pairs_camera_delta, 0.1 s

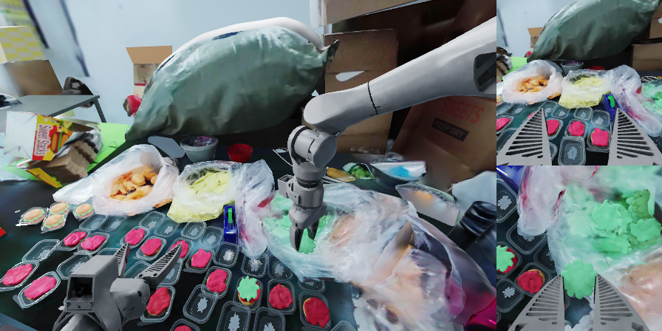R 170 232 615, 11 82 56, 83 -39 40, 55. L -233 202 491, 1 -22 98, 100 1 -1, 119. Base. Camera 659, 0 -84 -54

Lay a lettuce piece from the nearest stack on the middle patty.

R: position x=-13 y=+10 z=-16 rotation rx=+0.1 ry=-3.6 rz=-0.5 grip=-4 | L: position x=+0 y=+0 z=+0 grip=-1 | base forward=+0 left=+0 turn_left=+0.0
